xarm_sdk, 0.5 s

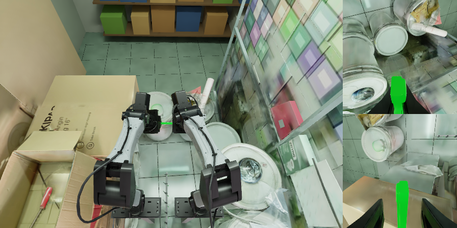R 333 -46 292, 40 9 -91, -92 -1 -40, 43. L 338 43 280, 37 -38 -85, 91 -1 41, 8. Camera -94 1 1041, 54 -2 -84, -1 -100 2
right.set_servo_cartesian([332.5, -45.7, 292.3, -156.5, 4.6, -87.7])
right.set_gripper_position(376)
left.set_servo_cartesian([338.2, 42.9, 280.2, 154.4, 20.2, 80.2])
left.set_gripper_position(67)

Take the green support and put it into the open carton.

right.set_servo_cartesian([315.4, -68.1, 333.5, -156.0, 4.5, -87.5])
right.set_gripper_position(379)
left.set_servo_cartesian([340.7, 58.3, 284.7, 154.5, 19.1, 82.7])
left.set_gripper_position(0)
